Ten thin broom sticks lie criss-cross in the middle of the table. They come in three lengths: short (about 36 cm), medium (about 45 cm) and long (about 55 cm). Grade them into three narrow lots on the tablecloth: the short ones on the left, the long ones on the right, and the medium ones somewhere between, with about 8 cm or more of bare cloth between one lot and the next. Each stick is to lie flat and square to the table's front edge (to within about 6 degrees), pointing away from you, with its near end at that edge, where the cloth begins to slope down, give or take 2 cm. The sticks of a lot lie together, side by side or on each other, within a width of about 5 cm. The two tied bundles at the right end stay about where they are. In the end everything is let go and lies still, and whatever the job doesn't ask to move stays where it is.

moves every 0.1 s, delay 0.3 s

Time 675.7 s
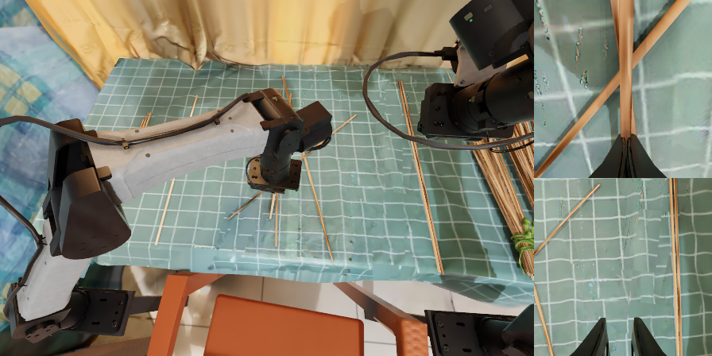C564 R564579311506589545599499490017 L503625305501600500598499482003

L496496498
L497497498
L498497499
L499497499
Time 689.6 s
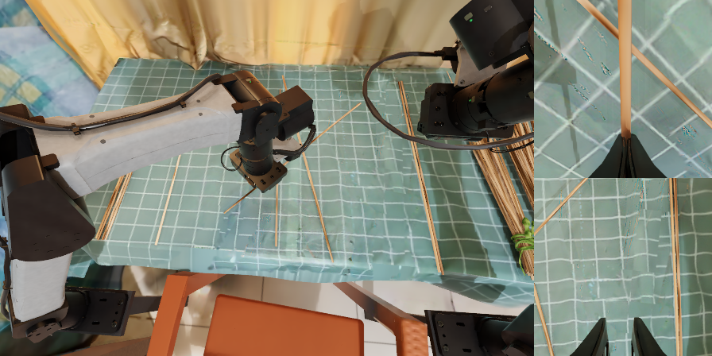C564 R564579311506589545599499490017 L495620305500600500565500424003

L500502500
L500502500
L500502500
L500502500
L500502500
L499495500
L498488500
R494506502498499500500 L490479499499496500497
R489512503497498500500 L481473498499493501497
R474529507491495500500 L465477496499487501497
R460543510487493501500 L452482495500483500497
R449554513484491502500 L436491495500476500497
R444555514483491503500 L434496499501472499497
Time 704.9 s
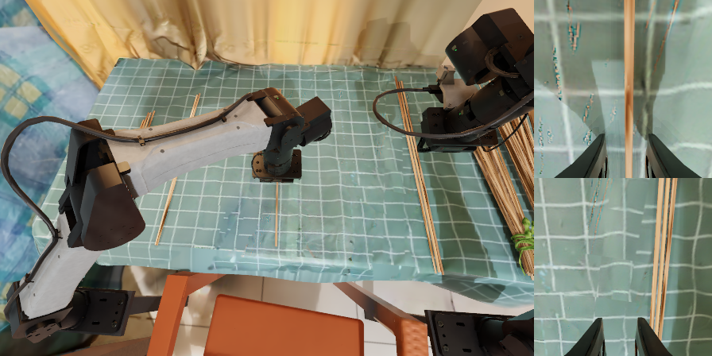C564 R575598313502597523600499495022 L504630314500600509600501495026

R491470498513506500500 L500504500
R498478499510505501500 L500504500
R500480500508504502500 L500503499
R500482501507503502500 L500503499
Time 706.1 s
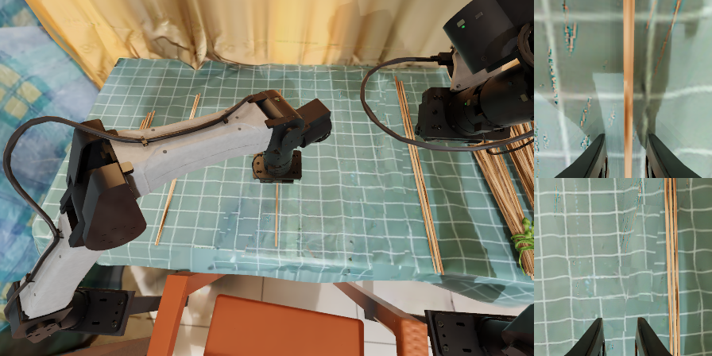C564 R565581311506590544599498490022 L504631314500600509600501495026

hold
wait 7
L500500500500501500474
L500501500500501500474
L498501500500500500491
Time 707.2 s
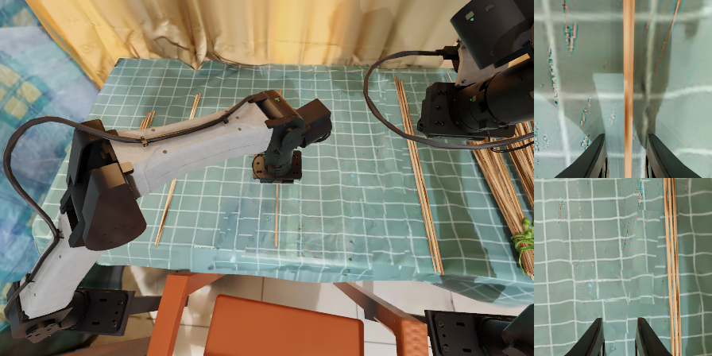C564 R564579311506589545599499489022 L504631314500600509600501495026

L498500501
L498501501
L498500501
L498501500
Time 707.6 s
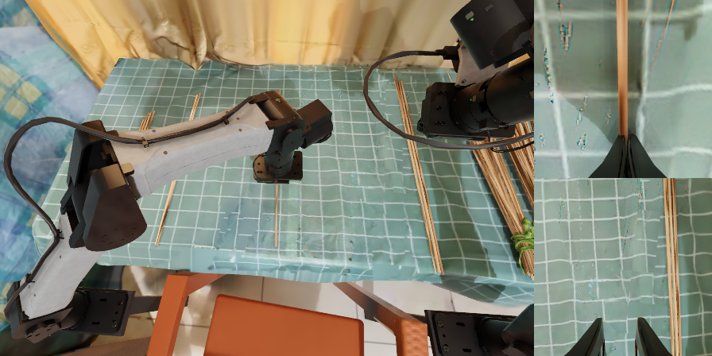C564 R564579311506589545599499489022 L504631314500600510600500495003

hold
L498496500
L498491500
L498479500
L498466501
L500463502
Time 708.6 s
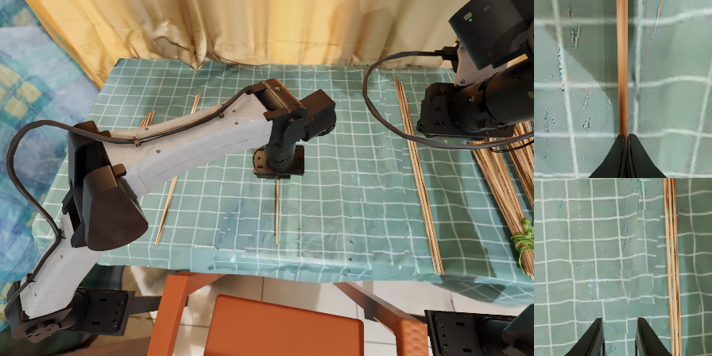C564 R564579311506589545599498489022 L505625314501600510600500495003

L499491501
L501490502
L501489502
L502489502
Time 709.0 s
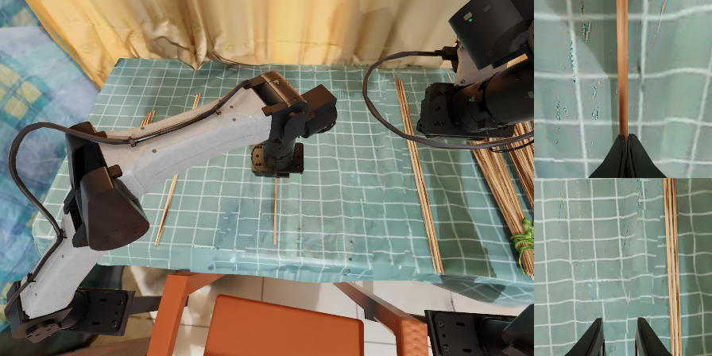C564 R564579311506589545599498489022 L504623313499600509600502495003

L502491502
L501493501
L501495501
L501496500
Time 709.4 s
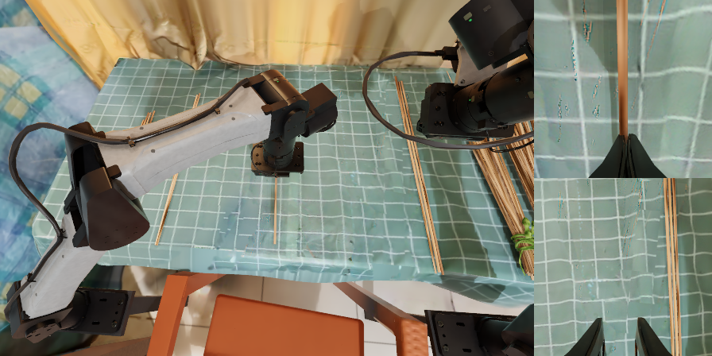C564 R564579311506589545599498489022 L504622313499600509600502495003

L501496500
L501497500
L500498500
L500498501
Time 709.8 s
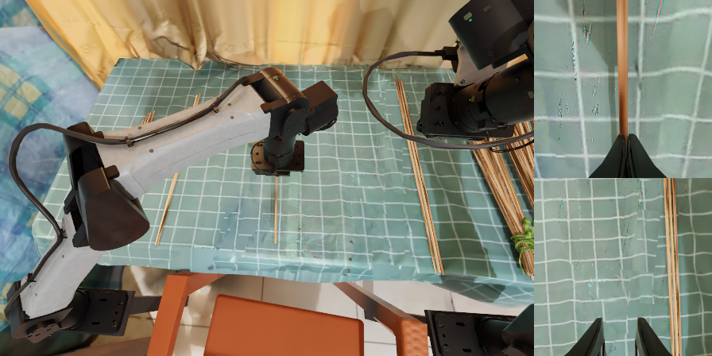C564 R564579311506589545599498489022 L504621313499600509600501495003

L500498500
L501498500
L501498500
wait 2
L500498500
L500498500
L499491500
L498484500
L489476500
L481471500
L463478500500501501497
L449487502
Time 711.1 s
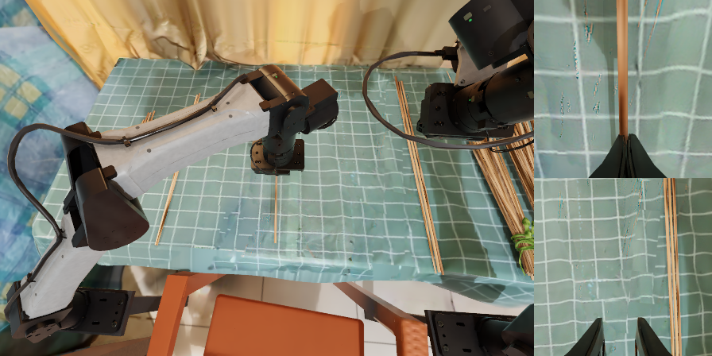C564 R564579312506589545599498489022 L504619313500600509600501495003

L436496504500502501497
L434500509502503498497
L432504511503504496497
L432506512503505496497
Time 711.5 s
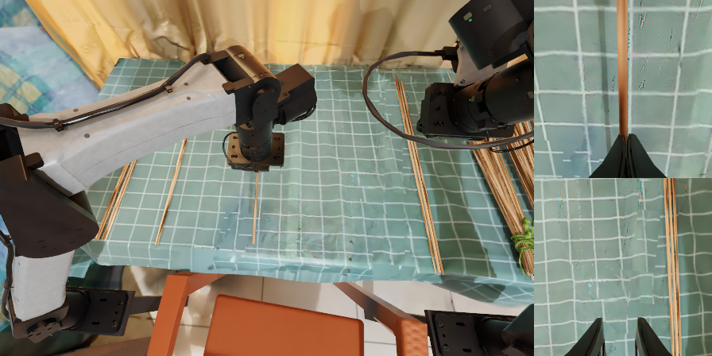C564 R564579312506589545599498489022 L490612312497600508600503495003

L435518512503506496497
L437529512503506496497
L448537510503507497497
L460538511503507497497
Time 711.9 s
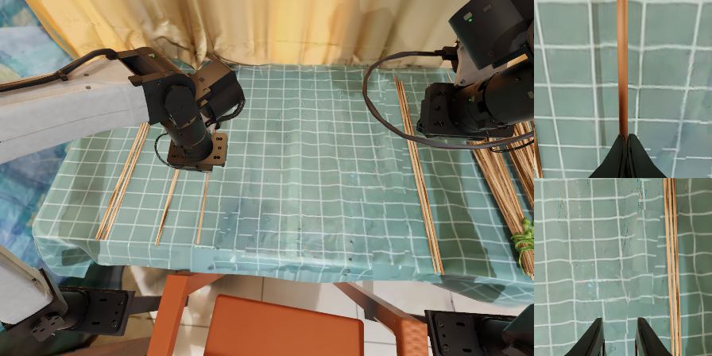C564 R564579311506589545599498489022 L464612312497600507600503496003

L480531512504507497497
L491526512504506496497
L501517510504505497497
L503513508503503497497
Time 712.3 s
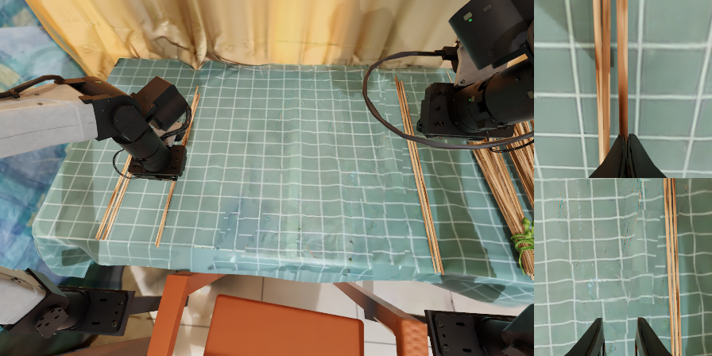C564 R564579311506589545599498489022 L443623312497600506600503494003

L503509507502502498497
L502508504
L501507502
L500507501
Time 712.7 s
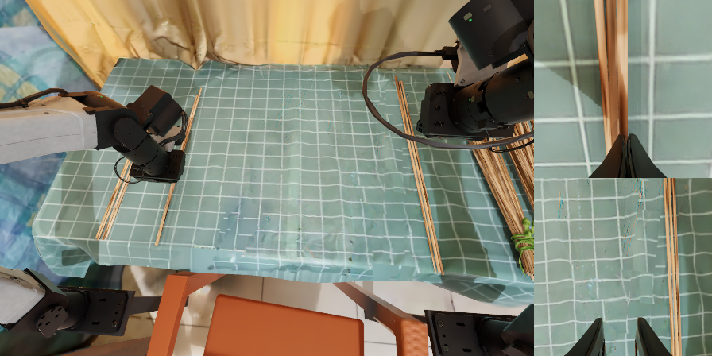C564 R564579311506589545599498489022 L442627314500600509599501490003

L499507500
L499507500
L499507500
L499506500
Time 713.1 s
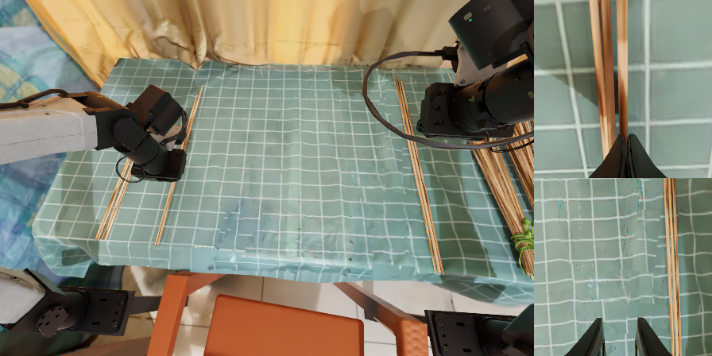C564 R564579312506589545599498489022 L442627315501599511599500489003

L499506499
L499505499
L499503499
hold
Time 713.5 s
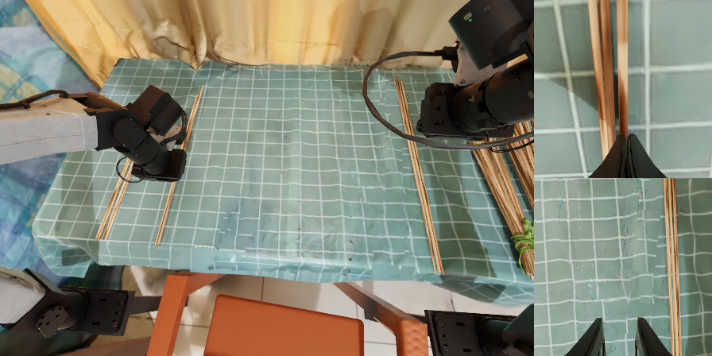C564 R564579312506589545599498489022 L442628315502599511599500489003

hold
hold
L500500500500499500520
L500500500500499500520
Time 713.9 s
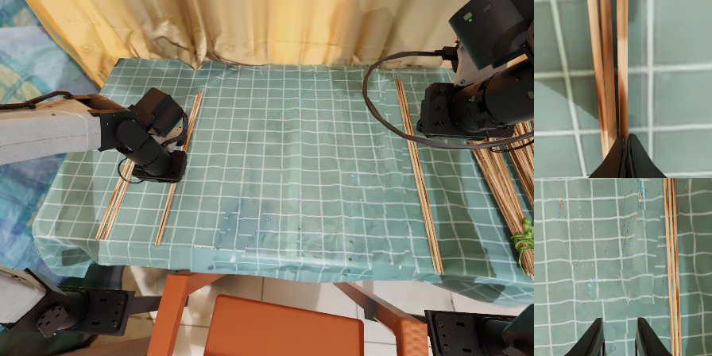C564 R564579312506589545599498489022 L442629315501600510599500489003

L500500500500499500514
hold
hold
hold
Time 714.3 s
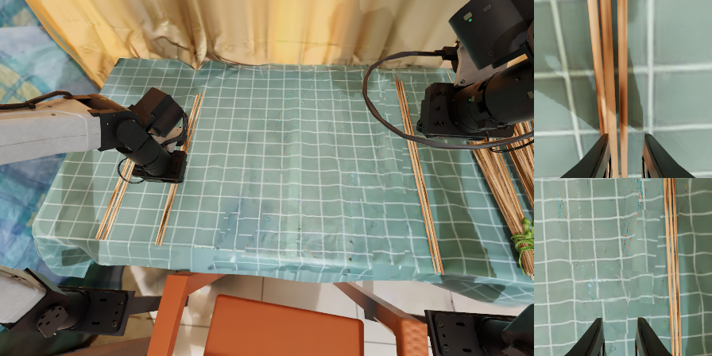C564 R564579312506589545599498489022 L442629315501600510599500489022

L500497500
L500494500
L501477500
L501461501
L506439505505500499500
L510425505509500499500
L515417506514500499500
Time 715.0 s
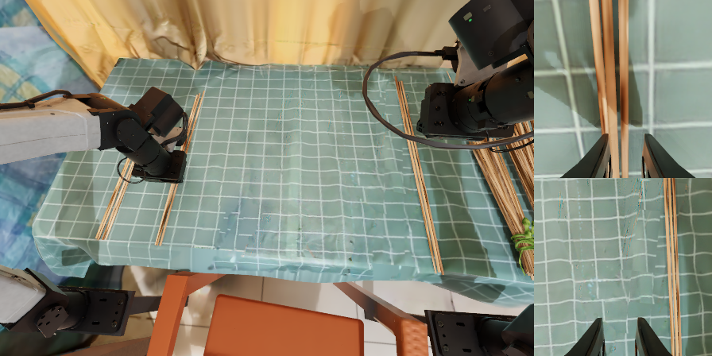C564 R564579312506589545599498489022 L442628315500600509599500489022

L518418505517500500500
L518422505519499500500
L516424507519498501500
L512433508518497501500
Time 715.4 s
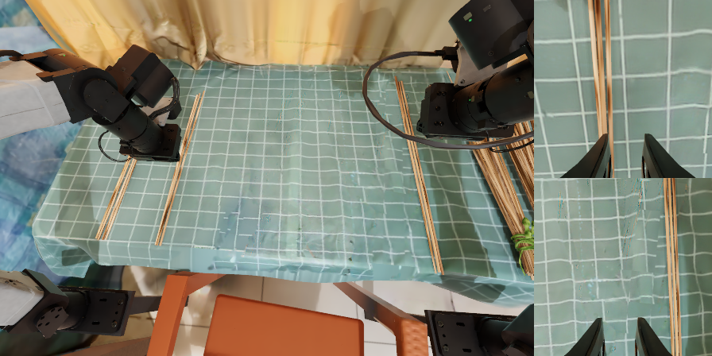C564 R564579312506589545599498489022 L447607319504598519599498489022

L509440508517497501500
L503461504512497502500
L500475502509497502500
L497485501506497502500
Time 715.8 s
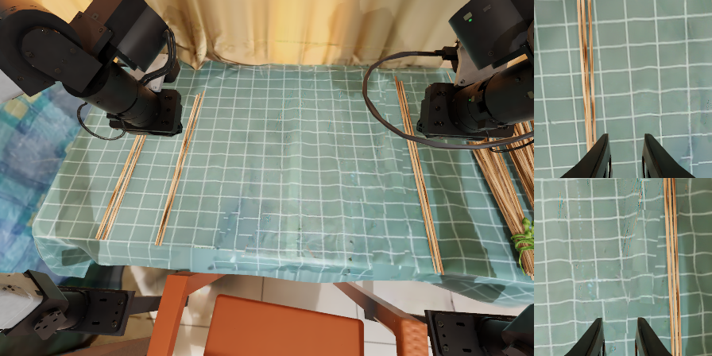C564 R564579312506589545599498489022 L455586322507593536599498487022

L497488501505498501500
L498488501505499501500
L499488501504499500500
L499488501504499500500
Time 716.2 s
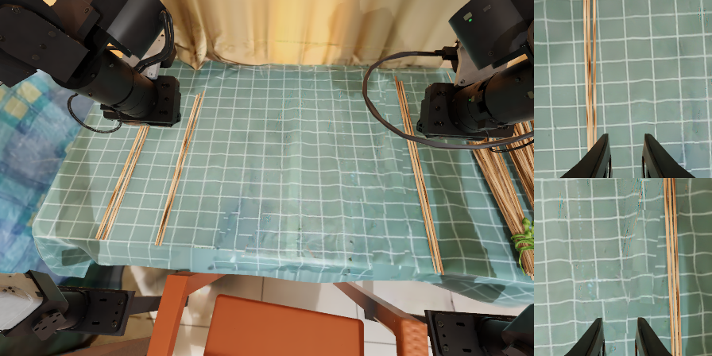C564 R564579312506589545599498489022 L456581323505591542599500489022

L500488501504499500500
L500489500504500500500
L500492500
L499494500
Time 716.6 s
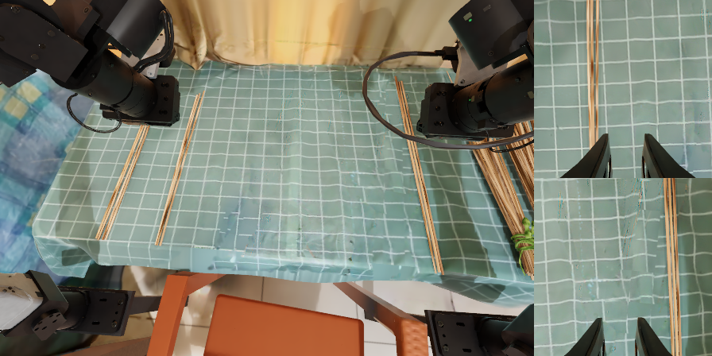C564 R564579312506589545599498489022 L456580323504590543599501490022

L499495500
L499495499
L499497500
hold
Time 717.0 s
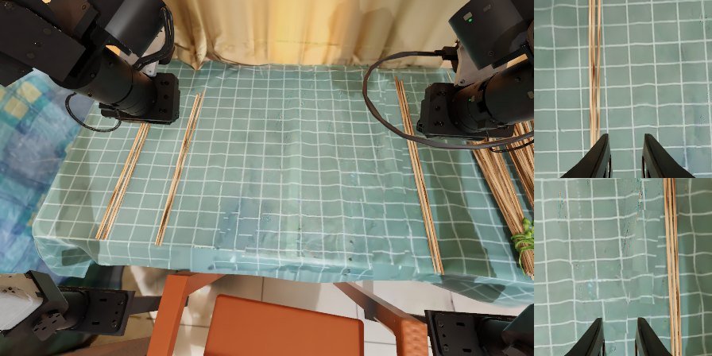C564 R564579312506589545599498489022 L456579323503589545599502490022

hold
hold
hold
hold
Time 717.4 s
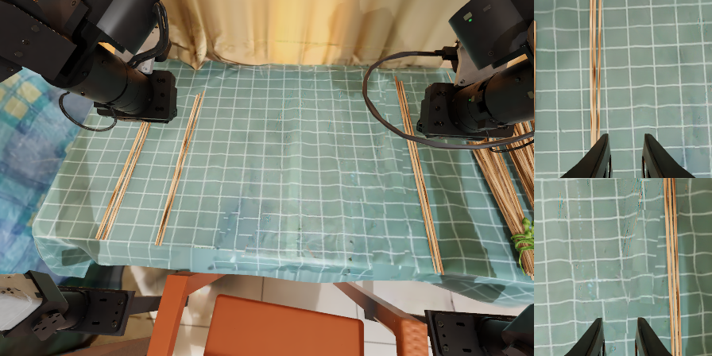C564 R564579312506589545599498489022 L456577323504589546599501490022

hold
hold
hold
hold
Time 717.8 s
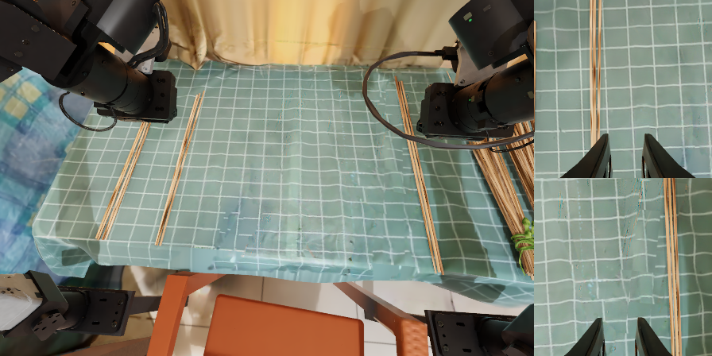C564 R564579312506589545599498489022 L456577323504589546599501490022

hold
hold
hold
hold
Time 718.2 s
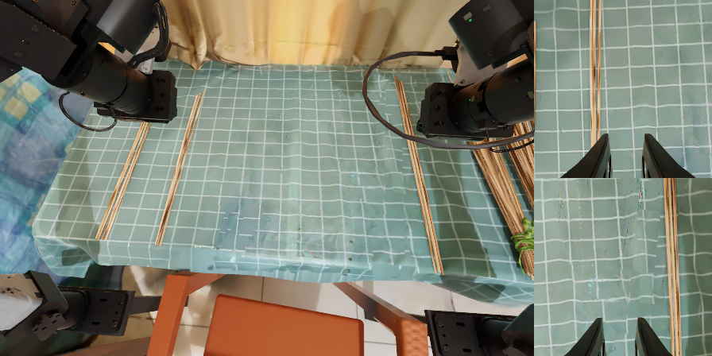C564 R564579312506589545599498489022 L456577323504589546599501490022

hold
hold
hold
hold
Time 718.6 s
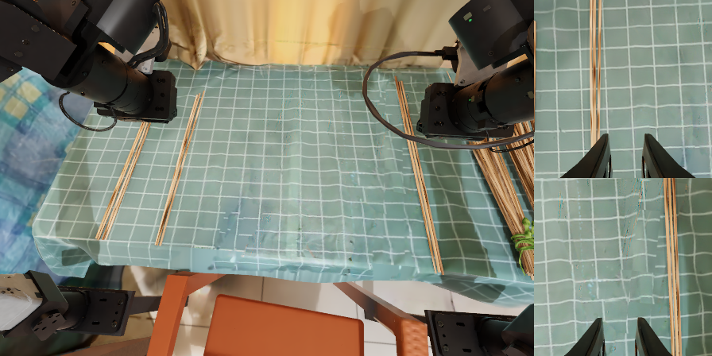C564 R564579312506589545599498489022 L456577323504589546599501490022

done
